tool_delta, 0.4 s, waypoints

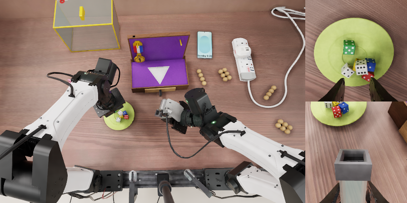R 45 710 164, -66 72 22, 33 2 94, 22. L -148 707 194, 8 100 -2, 85 -6 52, 27. Camera 785, -1 95 30, 100 1 0

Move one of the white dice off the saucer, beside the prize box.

R501501499499499501489 L495506522494491480498
